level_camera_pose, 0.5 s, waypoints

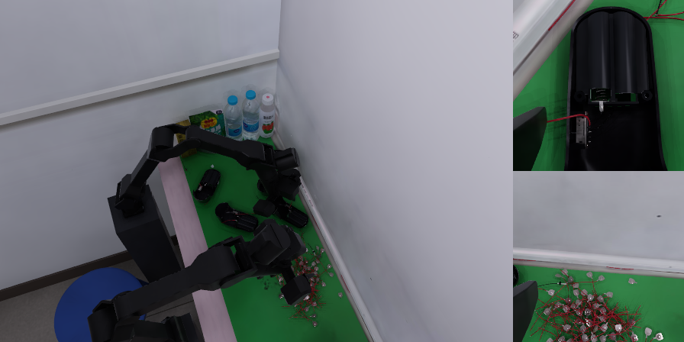R 108 888 343, 70 64 31, 41 -1 -91, 86. L 99 1121 603, 41 86 -30, -57 -2 -82, 77. Camera 1166, 1 83 55, 100 -1 0
R527722336570564531541499409086 L525780401541586470443498418077

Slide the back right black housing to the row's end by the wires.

L527786399542586471444499417078
